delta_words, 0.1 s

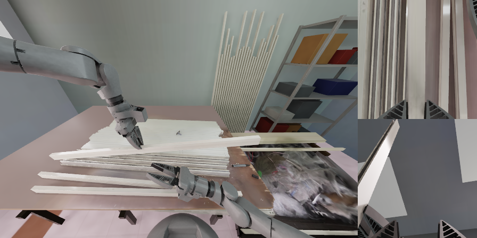R -113 414 242, -94 -30 16, -9 -23 -97, 43. L -199 389 357, 16 99 0, -5 0 -100, 17. Base. Camera 652, 0 54 84, 100 0 0

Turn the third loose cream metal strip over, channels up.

R left 4 up 1 tipaway 4 ccw 1 open 1 L right 5 up 9 away 2 tipaway 0 close 17 B500500500
